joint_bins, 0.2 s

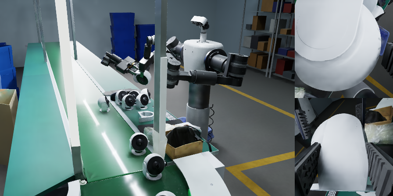R joints -41 75 74 -75 108 121 -41, 445 -172 368, -55 75 -36, 82 41 -40, 44. L joints -8 102 -17 -78 -98 78 -45, 398 -119 369, -6 -46 -88, -72 -59 36, 80. Camera 1034 1676 866, -32 -88 -34, -94 34 0

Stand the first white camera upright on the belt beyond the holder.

128 128 128 128 128 128 128 0 128 128 129 127 128 127 127 255
